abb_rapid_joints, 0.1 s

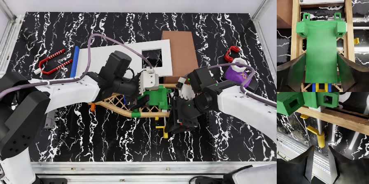R joints 19 89 45 -36 -31 23, 192 -134 40, -3 52 -86, -3 -86 -52, 26. L joints -39 114 65 3 40 35, 311 -53 43, 3 -83 -55, -100 -1 -5, 58. Camera -10 -11 724, 45 -1 -89, 0 -100 1
T_ROB_R: MoveAbsJ [18.8,89.3,44.7,-35.9,-30.8,22.6], vmax, fine, tool0;
T_ROB_R: g_MoveTo 26.2;
T_ROB_L: MoveAbsJ [-38.8,114.2,65.2,3.4,39.5,35.5], vmax, fine, tool0;
T_ROB_L: g_MoveTo 58.2;

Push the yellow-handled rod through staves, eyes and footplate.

T_ROB_R: g_MoveTo 25.2;
T_ROB_L: MoveAbsJ [-38.6,114.7,65.3,3.9,40.2,35.1], vmax, fine, tool0;
T_ROB_L: g_MoveTo 45.0;
